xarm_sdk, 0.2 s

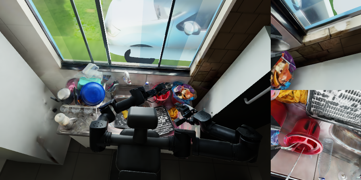R 359 -297 313, 72 41 -56, 40 42 82, 29. L 484 -221 406, 56 -81 -18, -82 -50 -28, 26. Camera -182 21 1385, 53 2 -85, 7 -100 1
right.set_servo_cartesian([358.6, -296.6, 312.6, 124.4, 8.0, 125.2])
right.set_gripper_position(233)
left.set_servo_cartesian([484.0, -221.2, 406.3, -122.7, -70.5, -114.2])
left.set_gripper_position(211)

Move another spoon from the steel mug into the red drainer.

right.set_servo_cartesian([358.5, -296.5, 312.7, 124.4, 7.9, 125.2])
right.set_gripper_position(239)
left.set_servo_cartesian([491.4, -239.5, 403.6, -120.6, -70.1, -116.1])
left.set_gripper_position(76)
